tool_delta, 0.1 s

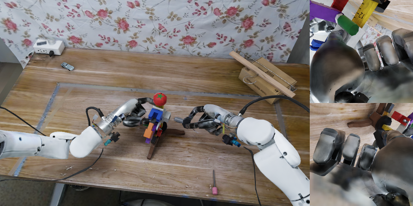R 113 723 453, -88 45 12, -32 -41 -85, 11, tips 34 -148 240, 32 -169 241, 29 -143 144, 51 -138 138, 63 -148 117. L 8 724 492, 96 27 -11, 12 -2 99, 27, tips -43 151 229, -42 189 229, -14 157 133, 6 159 130, 23 168 117. Camera 891, 0 80 60, 100 0 0

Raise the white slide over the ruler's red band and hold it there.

R500500500500500500489 L498501498500499500473t500500500m500500500r500500500
